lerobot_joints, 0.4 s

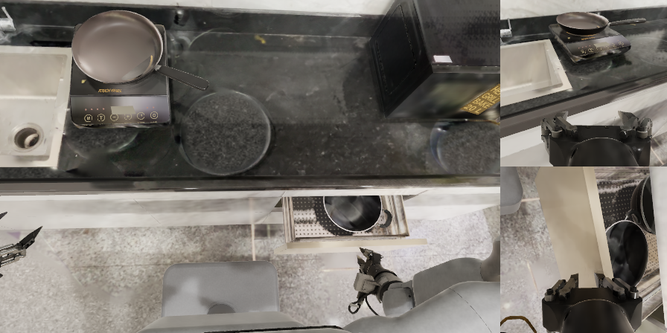R joints -117 -32 -7 123 38 -8 45, 213 -454 -188, 47 -9 -88, 85 -20 48, 27. L joints 137 -51 -110 -123 -55 32 49, 290 443 92, 73 -32 -61, -38 -93 3, 88. Camera 152 2 846, 33 -10 -94, -4 -100 9
{"right_j1.pos": -117.0, "right_j2.pos": -32.0, "right_j3.pos": -6.9, "right_j4.pos": 123.4, "right_j5.pos": 37.7, "right_j6.pos": -8.2, "right_j7.pos": 44.6, "right_grip.pos": 31, "left_j1.pos": 137.2, "left_j2.pos": -50.7, "left_j3.pos": -109.6, "left_j4.pos": -122.7, "left_j5.pos": -55.2, "left_j6.pos": 32.4, "left_j7.pos": 48.7, "left_grip.pos": 100}

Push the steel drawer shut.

{"right_j1.pos": -116.8, "right_j2.pos": -33.1, "right_j3.pos": -3.4, "right_j4.pos": 121.6, "right_j5.pos": 37.8, "right_j6.pos": -8.7, "right_j7.pos": 42.1, "right_grip.pos": 32, "left_j1.pos": 137.2, "left_j2.pos": -50.7, "left_j3.pos": -109.6, "left_j4.pos": -122.7, "left_j5.pos": -55.2, "left_j6.pos": 32.4, "left_j7.pos": 48.7, "left_grip.pos": 100}
